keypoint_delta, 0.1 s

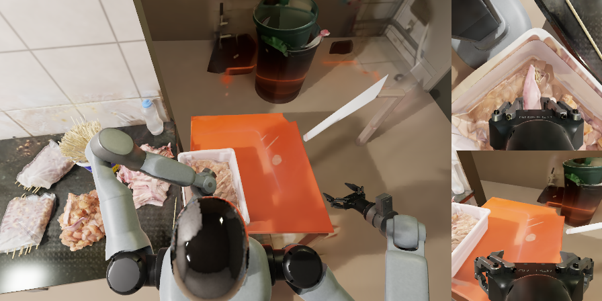R 424 963 401, -35 59 73, 91 3 41, 102. L -86 1192 393, 0 100 0, -84 0 54, 31. Camera 1201, 0 86 51, 100 0 0

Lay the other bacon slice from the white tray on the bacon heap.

L499471499505499499497499504
